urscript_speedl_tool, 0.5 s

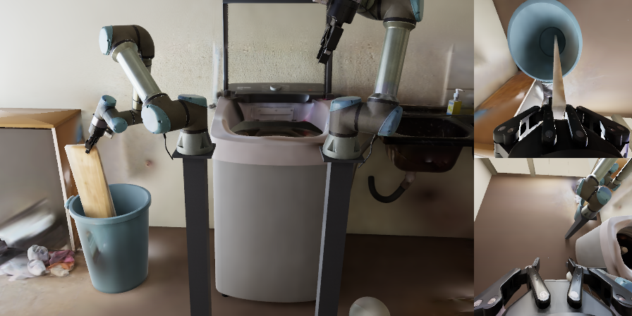R 247 161 1208, -33 94 3, 7 -1 100, 66. L -761 720 1964, -47 87 15, -14 9 -99, 21. Camera 600, 0 36 93, 100 0 0

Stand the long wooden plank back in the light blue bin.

speedl(in_tool([0.000, 0.000, 0.000, 0.00, 0.00, 0.00]), a=5) # right
rq_move(63) # right
speedl(in_tool([0.053, 0.048, 0.030, 0.02, -0.01, -0.01]), a=5) # left
rq_move(255) # left
